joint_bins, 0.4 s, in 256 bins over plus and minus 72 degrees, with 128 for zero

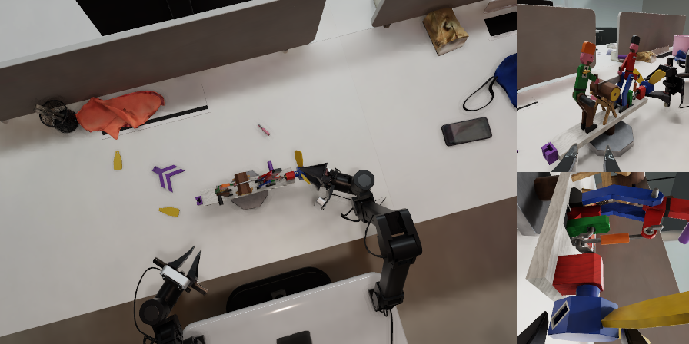R joints -2 121 47 69 -61 -89, 440 -163 95, 50 86 -7, 14 0 99, 52. L joints 8 53 15 37 55 3, 285 204 209, 69 -72 -3, -72 -69 1, 19. Camera 277 27 1353, 16 -4 -99, -26 -97 0

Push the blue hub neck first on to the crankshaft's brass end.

124 126 125 128 124 127 154 128 128 128 128 128 128 57
